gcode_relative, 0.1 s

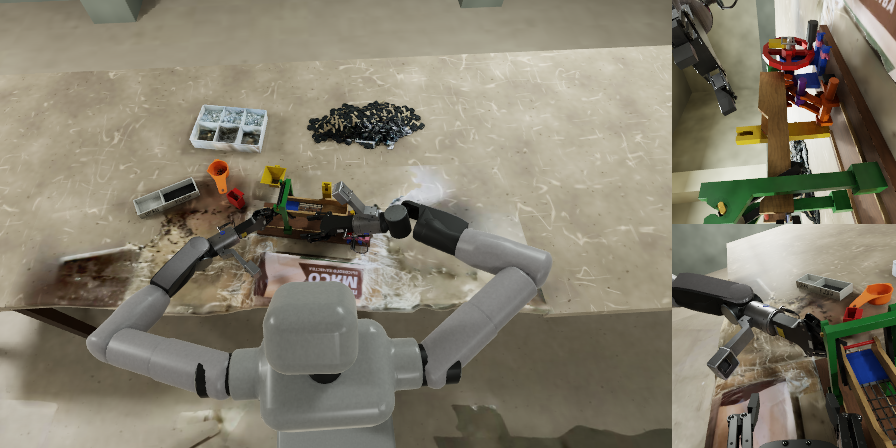R 404 39 171, 15 93 -34, 94 -25 -25, 63. L 500 147 106, 55 -83 -5, 1 6 -100, 7. Camera -122 -22 1145, 48 -1 -88, -5 -100 -1

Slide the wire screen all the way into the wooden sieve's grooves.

T1 G91 G1 X0.0 Y0.0 Z0.0 A0.0 B0.0 C0.0 S63.6
T2 G91 G1 X4.6 Y0.7 Z-0.9 A-0.2 B-0.1 C-3.0 S0.0
